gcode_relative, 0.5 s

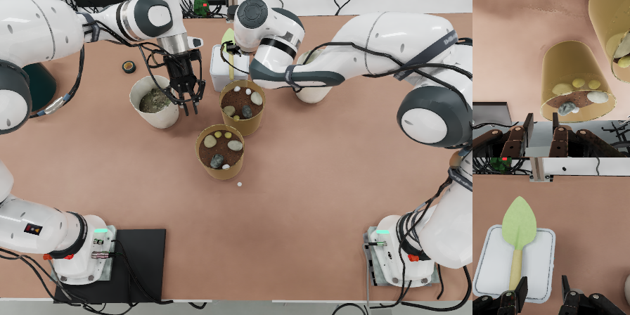R 605 -29 216, 46 2 -89, 5 -100 0, 45. L 371 153 224, -65 -16 -74, 15 -98 8, 27. Camera -90 -18 1016, 35 3 -94, 0 -100 -3

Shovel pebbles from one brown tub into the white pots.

T1 G91 G1 X2.9 Y28.0 Z-22.9 A-0.3 B-1.7 C0.3 S44.4
T2 G91 G1 X-0.5 Y0.5 Z0.4 A0.0 B0.0 C0.0 S26.8
